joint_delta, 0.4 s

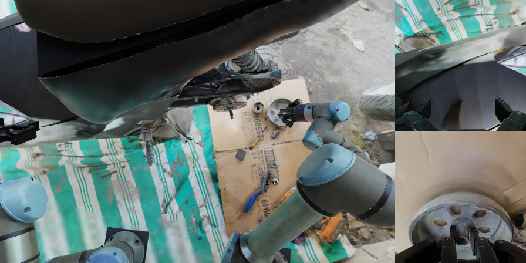R joints 62 -45 104 -149 -64 -98, 643 -330 45, 19 39 -90, -94 34 -5, 23. L joints 109 -114 107 -111 -101 17, 377 488 568, 49 -2 -87, 0 100 -2, 88. Camera 270 24 1219, 20 2 -98, 11 -99 0

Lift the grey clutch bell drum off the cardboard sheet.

R493465504534500493477
